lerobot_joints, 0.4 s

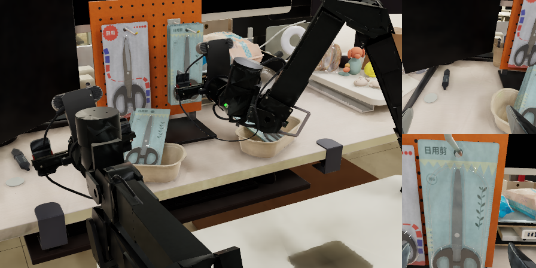R joints 52 116 53 78 52 -14, 401 -19 188, 99 -3 14, -3 -100 3, 88. L joints 2 2 1 -2 1 -5, 246 304 155, 100 -1 -7, 0 -100 9, 89. Camera -582 487 517, 81 -42 -40, -46 -89 0
{"right_j1.pos": 51.6, "right_j2.pos": 115.7, "right_j3.pos": 53.2, "right_j4.pos": 77.6, "right_j5.pos": 52.2, "right_j6.pos": -14.2, "right_grip.pos": 99, "left_j1.pos": 1.7, "left_j2.pos": 1.6, "left_j3.pos": 1.3, "left_j4.pos": -2.1, "left_j5.pos": 1.1, "left_j6.pos": -5.1, "left_grip.pos": 100}

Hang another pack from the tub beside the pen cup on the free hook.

{"right_j1.pos": 47.4, "right_j2.pos": 99.3, "right_j3.pos": 43.7, "right_j4.pos": 48.7, "right_j5.pos": 41.2, "right_j6.pos": 0.1, "right_grip.pos": 100, "left_j1.pos": 1.7, "left_j2.pos": 1.6, "left_j3.pos": 1.3, "left_j4.pos": -2.1, "left_j5.pos": 1.1, "left_j6.pos": -5.1, "left_grip.pos": 100}
